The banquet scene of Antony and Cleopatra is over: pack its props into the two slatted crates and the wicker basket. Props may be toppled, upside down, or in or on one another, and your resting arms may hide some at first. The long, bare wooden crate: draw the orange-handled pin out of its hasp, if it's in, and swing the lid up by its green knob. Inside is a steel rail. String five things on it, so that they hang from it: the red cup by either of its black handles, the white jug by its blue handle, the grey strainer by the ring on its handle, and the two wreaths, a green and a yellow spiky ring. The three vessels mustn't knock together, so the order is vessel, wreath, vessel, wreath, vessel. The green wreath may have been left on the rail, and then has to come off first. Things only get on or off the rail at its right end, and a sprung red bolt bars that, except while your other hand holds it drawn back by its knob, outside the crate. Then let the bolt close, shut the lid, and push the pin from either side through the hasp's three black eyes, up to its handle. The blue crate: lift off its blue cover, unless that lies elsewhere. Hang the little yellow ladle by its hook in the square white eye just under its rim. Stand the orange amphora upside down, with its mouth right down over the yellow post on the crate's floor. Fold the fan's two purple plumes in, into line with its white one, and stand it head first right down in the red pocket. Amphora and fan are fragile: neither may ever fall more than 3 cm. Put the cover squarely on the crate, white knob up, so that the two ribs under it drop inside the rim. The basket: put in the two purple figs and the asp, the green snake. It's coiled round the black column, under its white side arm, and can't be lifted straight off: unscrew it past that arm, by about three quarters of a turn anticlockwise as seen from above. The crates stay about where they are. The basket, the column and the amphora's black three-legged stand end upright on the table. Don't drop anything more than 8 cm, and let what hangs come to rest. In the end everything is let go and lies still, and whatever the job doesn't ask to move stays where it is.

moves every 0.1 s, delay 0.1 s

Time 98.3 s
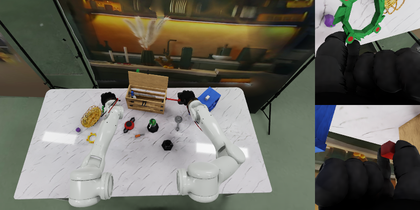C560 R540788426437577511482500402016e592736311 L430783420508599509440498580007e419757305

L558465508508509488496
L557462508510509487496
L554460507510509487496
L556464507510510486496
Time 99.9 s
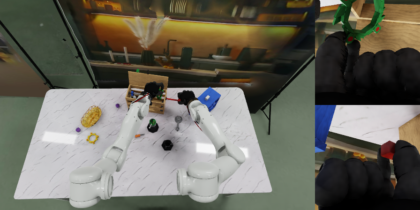C560 R540788426437577511482500402016e592736311 L513769432576564512491491599007e445752315

L502530499
L503514499
L502504499
L502498500
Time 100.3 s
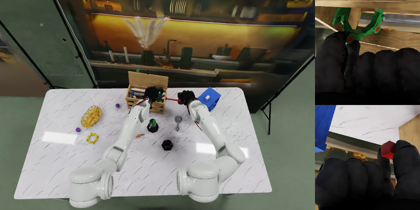C560 R540788426437577511482500402016e592736311 L513778432575565511491493599007e445752315

L502498500
L502498500
L502498500
L502499500
L502499500
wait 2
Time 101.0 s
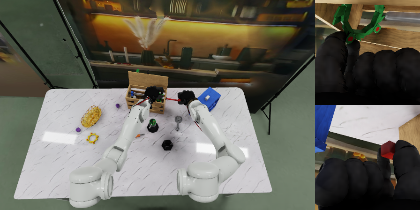C560 R540788426437577511482500402016e592736311 L513777432576564512491492599007e445752315

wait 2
L498500500
L495500501501501501496
L490500502
L485501504
L479500505
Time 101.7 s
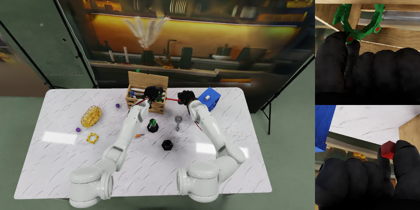C560 R540788426437577511482500402016e592736311 L512777432575565511493491599007e444752315

L473500506
L464501508
L459502508
L456502509
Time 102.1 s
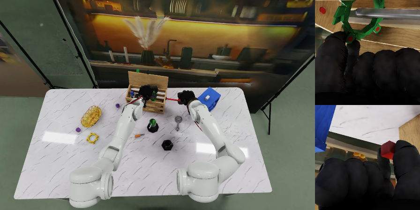C560 R540788426437577511482500402016e592736311 L499777435575565511493491599007e438753315

L457501509
L457501510
L456500510
L460501509
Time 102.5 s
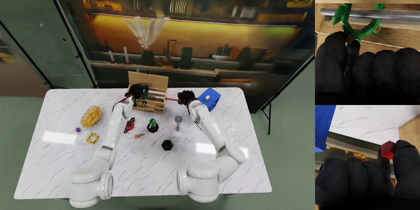C560 R540788426437577511482500402016e592736311 L483777437575565511493491599007e431752316

L464502508
L479501505
L490500503
hold
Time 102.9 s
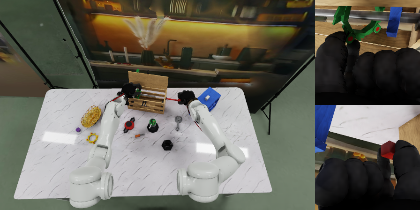C560 R540788426437577511482500402016e591737312 L475777439575565511493491599007e426751317

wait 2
R489500502 L499500500500500500519
R479500505 L499500500500500500519
R469500506 L497492500500500500513
R467500507 L495484500
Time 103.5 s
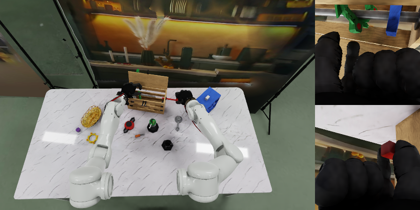C560 R534788427437577511482500402016e589738314 L474777439575565511493492599020e426751317

R474500506 L491471499
R483500504 L489463498
R492500502500500500525 L490465499
R497500501501500500525 L492472500
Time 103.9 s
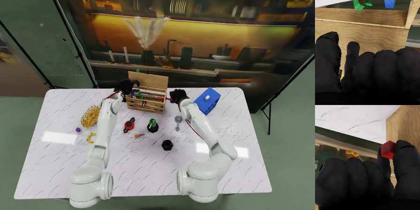C560 R526788429437577511482500402017e585740317 L471764439575565511493492599020e424751316

R500500501500500500517 L496486500
R499500500 L498494501
R506489498
R512478497
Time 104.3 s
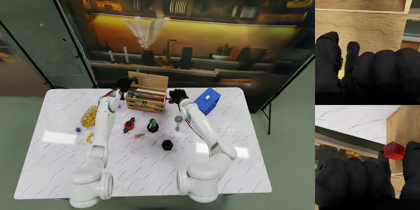C560 R527787428437577511482499402035e587738316 L469760439575565511493491599020e423751316

R520473487503492496500
R522476476505484493500
R520489470506479491500
R514499468506476489500
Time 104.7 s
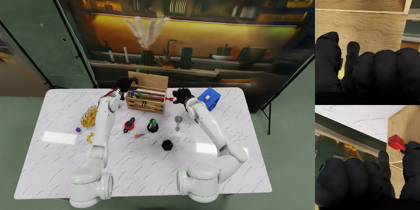C560 R535778421442581504502506400035e595732311 L469760439575565511493491599020e423751316

R508503470505474488496
R505501473505475489500
R503500479506475489500
R501502482506475488500
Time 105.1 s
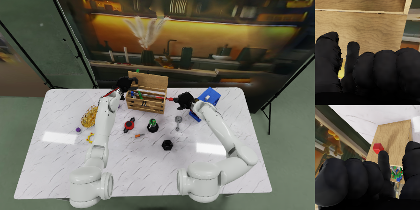C560 R537779409457590493540512409034e602726307 L469760439575565511493491599020e423751316

R501513484505476488500
R502522485505476487500
R503534483504476487495
R500539483504476488495
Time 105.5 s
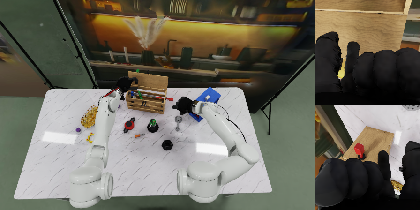C560 R538786403479597490572508431031e601724310 L469760439575565511493491599020e423751316

R501545483504477487500
R501547483505476487500
R501540486504480489500
R500533488502484491500
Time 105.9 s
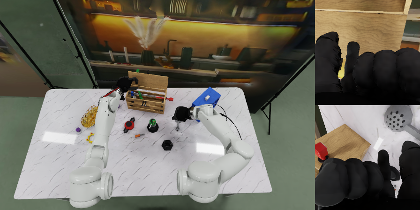C560 R540804396500600494591497458029e598726314 L469760439575565511493491599020e423751316

R499517494501491495500
R498506498
hold
hold
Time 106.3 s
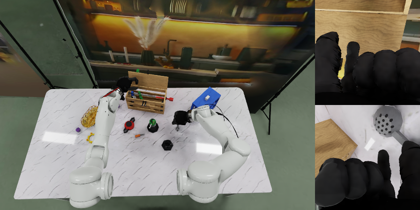C560 R540809395505600495593494465029e596727315 L469760439575565511493491599021e423751316

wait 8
R500511500501502502500
R500522500502505503500
R501527496501504502500
R500523497
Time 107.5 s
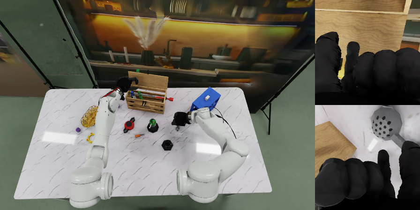C560 R539814395502600497592497462029e595729315 L469760439575565511493491599021e423751316

R500513499499501500487
R500507499499501500487
R501503499500501500494
R501502499
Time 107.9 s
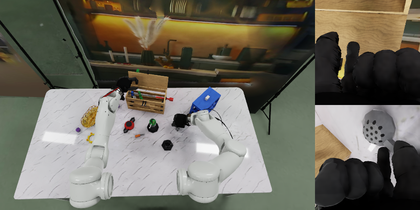C560 R539819395502600497592497461015e593731315 L469760439575565511493491599021e423751316

R500501499500500500487
R500500500500500500487
R500500500500500500494
R500500500500500500494
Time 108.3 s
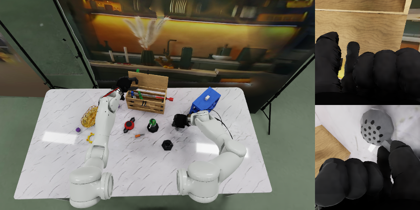C560 R539819395502600497592497461008e594731315 L469760439575565511493491599021e423751316

R500500500500500500494
R500491500
R500482500
R501476502
R501475503
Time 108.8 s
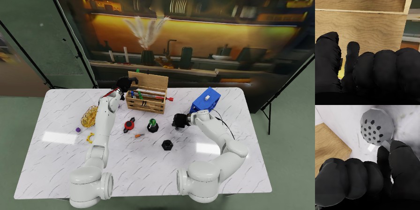C560 R539814394502600496592497461008e595730314 L469760439575565511493491599021e423751316

R500484502
R500493502
hold
hold
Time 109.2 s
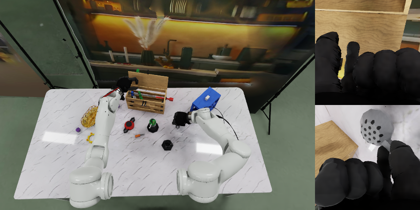C560 R539810395502600497592497461008e597728313 L469760439575565511493491599021e422752314

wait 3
R492488498499501499494 L497492489505499504500
R482478495498501497494 L495483477511498508500
R466462491497500496494 L493473462517498513500
R458452488496500495494 L492468453520498516500
R454446489497500495494 L495466447522500516500
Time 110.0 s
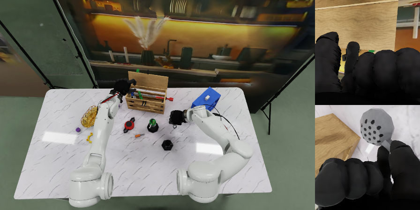C560 R529798391509599490590488458008e597727314 L466750427562573529492469595021e416757303

R453446489497500495494 L498467444523502515500
R451447488497500494494 L501471441523504514506
R450448488497500494494e482488533 L504474439523506513506
R446455487496500494494e475481540 L508478438523508512507
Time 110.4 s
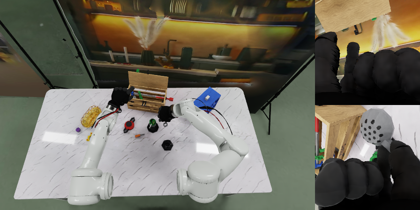C560 R511778384517597482587477457008e591726322 L466737404548571552506438578025e405758284

R446463487496500491494 L509480438523509511505
R452475488497500493494 L510482438522510511507
R461483491498500495494 L510482439522510512506e467475462
R481494496498500497494 L509481440522510512507e468471466
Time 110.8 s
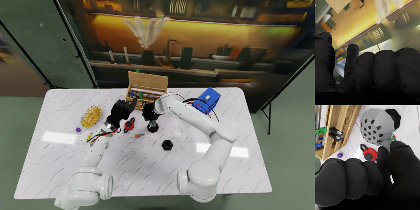C560 R493766379526594476584466457008e581721334 L470728380545557569527418551033e394752267

R492498499e496490507 L510482440522511512505
Re502490503 L510491448521511513505
L511500455520510515500
L511517471517509518500
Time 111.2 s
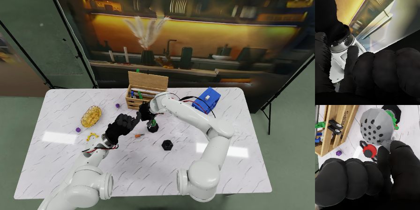C560 R491766379527593476584465458008e578718337 L474723359546543578549415518039e384742258

L512530482515509519500
L512545498513508521500
L513554507512507523500
Re502492502 L514557512512507524500
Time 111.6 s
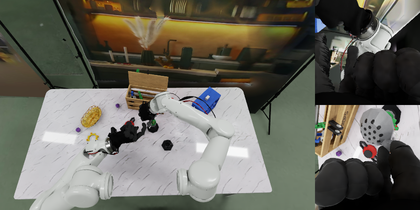C560 R491766379527593476584465458008e578718337 L479740356542540582574433495039e381740262

Re502491502 L515558512511507524500
R502500501 L512548511509506519500
L511539508507505515500
L506520504504503508500
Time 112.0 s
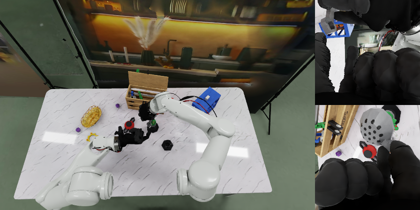C560 R491766379527593476584465458008e579716338 L484760360536540584590460480039e382743271

L503505501
hold
hold
hold
